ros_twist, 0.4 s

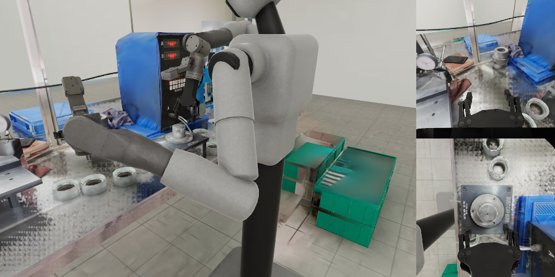R 276 86 155, 1 34 -94, 100 2 1, 71. L 366 440 186, 89 -36 -27, -37 -93 0, 72. Camera -354 793 450, 55 -75 -37, -80 -60 0

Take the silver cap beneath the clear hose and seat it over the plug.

right_twist: {linear: {x: -0.133, y: -0.195, z: -0.008}, angular: {x: -0.20, y: 0.05, z: 0.07}}
right_gripper: {position: 0.072}
left_twist: {linear: {x: 0.000, y: 0.000, z: 0.000}, angular: {x: 0.00, y: 0.00, z: 0.00}}
left_gripper: {position: 0.072}
